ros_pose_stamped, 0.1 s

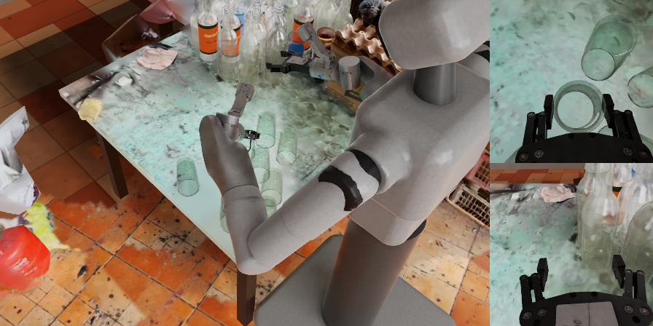R 569 -222 195, 95 14 -28, 14 -99 -2, 70. L 470 13 112, 35 -61 -71, -87 -50 1, 53. Camera -251 725 1176, 46 -45 -76, -69 -72 2
right_pose: {position: {x: 0.5687, y: -0.2219, z: 0.1950}, orientation: {x: -0.797, y: -0.051, z: -0.600, w: 0.052}}
right_gripper: {position: 0.0698}
left_pose: {position: {x: 0.4703, y: 0.0130, z: 0.1117}, orientation: {x: 0.801, y: -0.463, z: 0.328, w: 0.193}}
left_gripper: {position: 0.0531}

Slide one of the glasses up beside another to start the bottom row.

left_pose: {position: {x: 0.4712, y: 0.0051, z: 0.1148}, orientation: {x: 0.797, y: -0.465, z: 0.332, w: 0.194}}
left_gripper: {position: 0.0422}
